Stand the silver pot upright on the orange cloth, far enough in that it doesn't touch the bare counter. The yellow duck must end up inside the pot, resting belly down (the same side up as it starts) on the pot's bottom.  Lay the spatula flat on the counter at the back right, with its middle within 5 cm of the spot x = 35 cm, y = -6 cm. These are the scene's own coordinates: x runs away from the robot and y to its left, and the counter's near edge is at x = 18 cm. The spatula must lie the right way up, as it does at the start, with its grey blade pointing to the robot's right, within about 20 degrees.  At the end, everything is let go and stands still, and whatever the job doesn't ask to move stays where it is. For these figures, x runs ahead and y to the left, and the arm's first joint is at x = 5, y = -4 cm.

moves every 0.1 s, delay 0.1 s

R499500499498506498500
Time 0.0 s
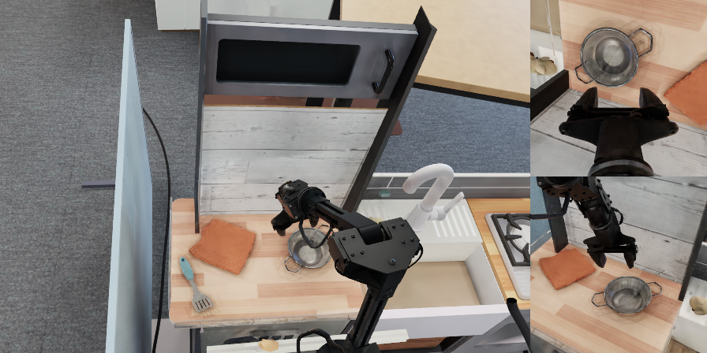C552 R546710381520596520407525472056

R498503497494512495500
R497504495491521492491
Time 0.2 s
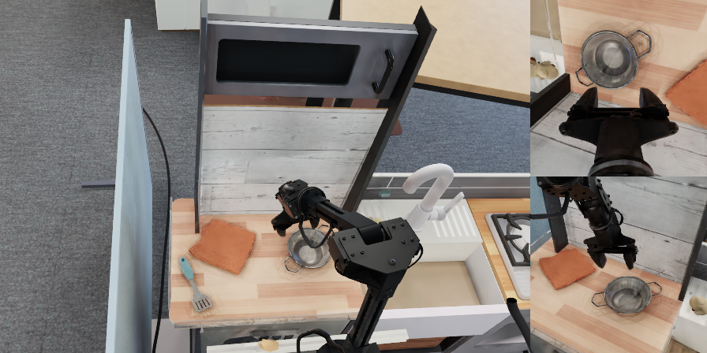C552 R547709380523596515405526481056

R494505496491525490491
R493508497493524490489
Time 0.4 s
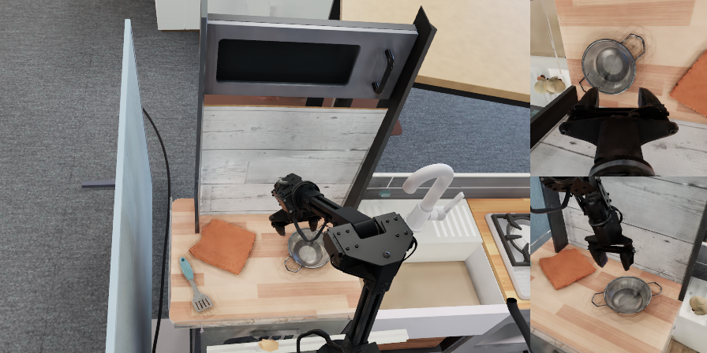C552 R546710379531595504405531499049

R494510497496523491493
R496513498498515494495
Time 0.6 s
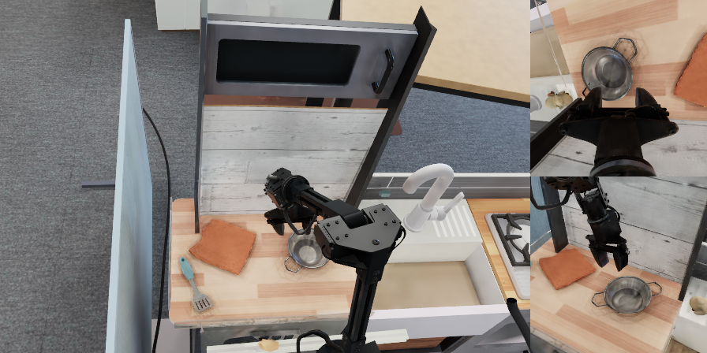C552 R545711379536593496408536515043

R497515498498506496500
R498510499498501498500
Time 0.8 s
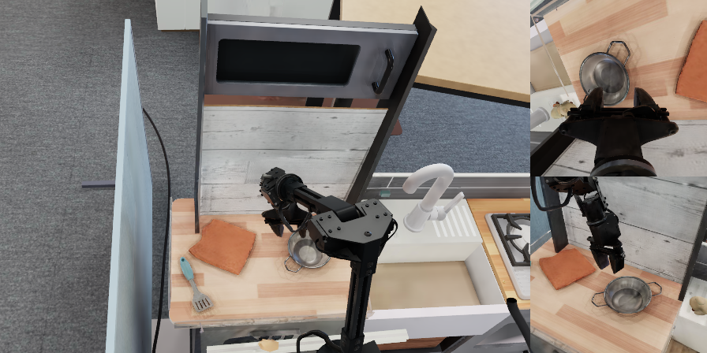C552 R545714379538592493410538520041

R499506499
R499503500
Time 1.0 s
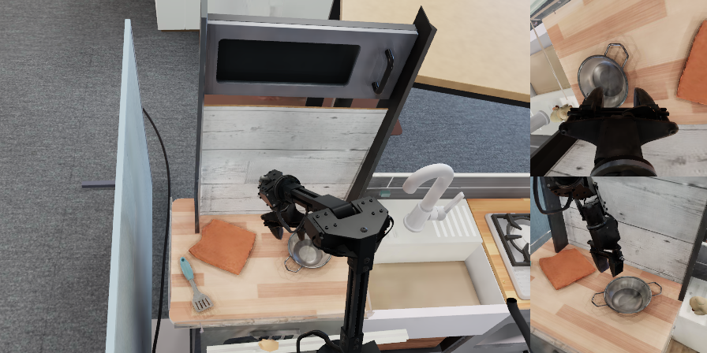C552 R545714378538592492410539520041

hold
R499502500
R499502500
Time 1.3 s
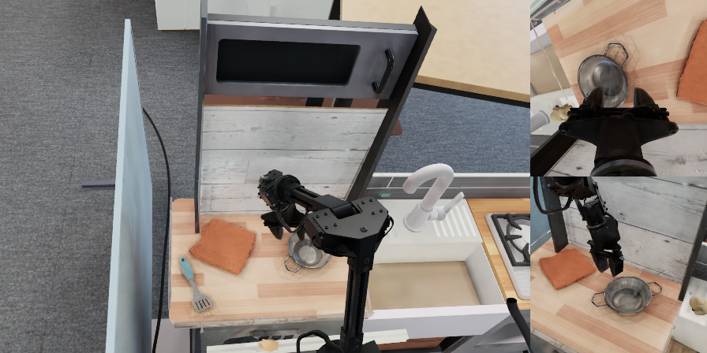C552 R545715379538592492410539520041

hold
hold
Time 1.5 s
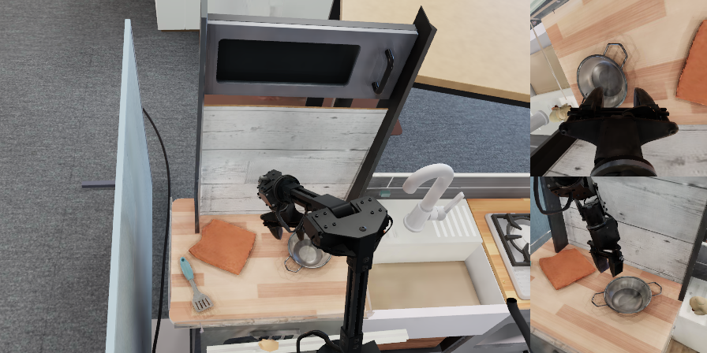C552 R544715379538592492410539520041

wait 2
R501503499
R502506499
R501506499
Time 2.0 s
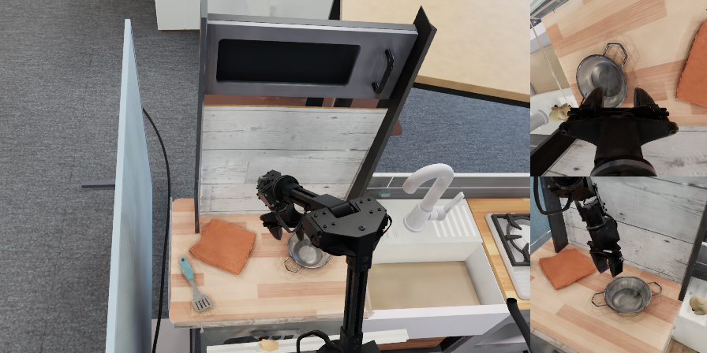C552 R545715379539592492410540519041

R501507499
R501508500
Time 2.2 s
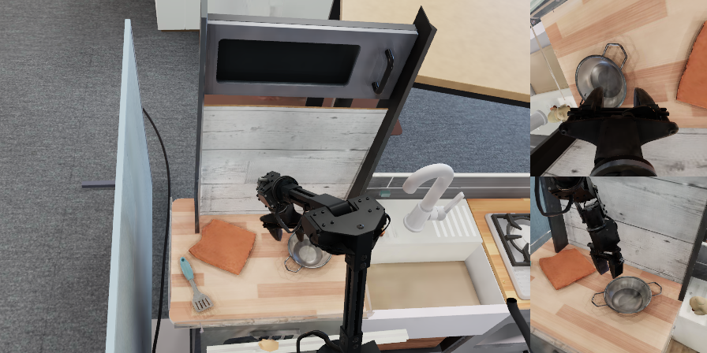C552 R545716379539592492410540519041

R502507499
R502507499
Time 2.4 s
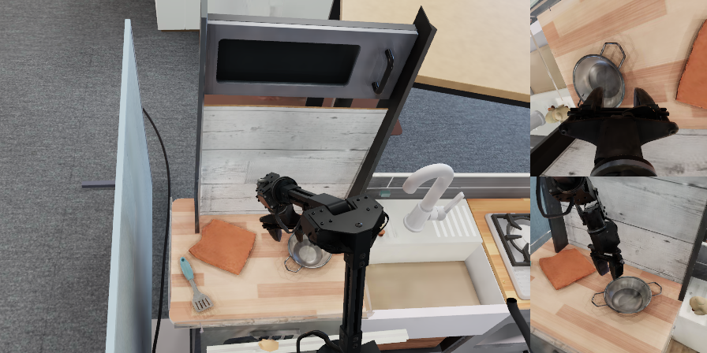C552 R545718379539592492410540518041

R502507499
R502507498
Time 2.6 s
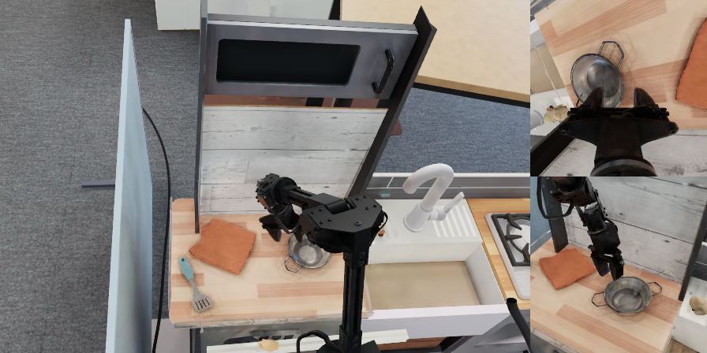C552 R544719379539592493410539519041

R502507499
R503508498
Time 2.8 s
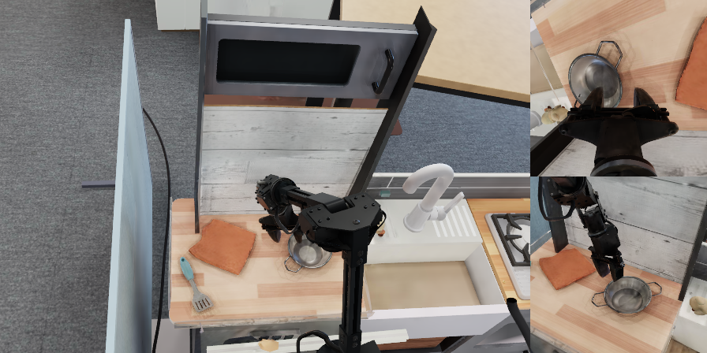C552 R544720380538592493410539519041

R503508497
R503508498
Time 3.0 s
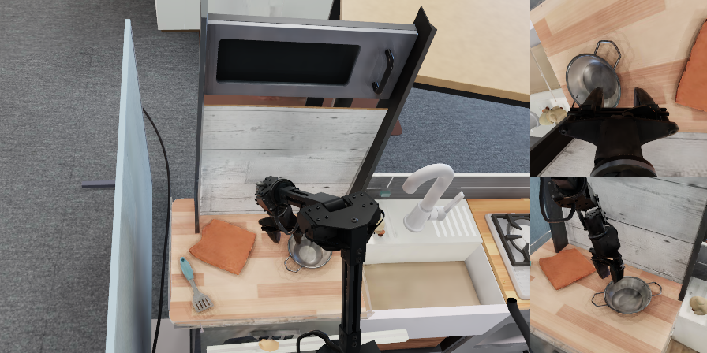C552 R545721379539592493410539519041

R503508498
R503507498
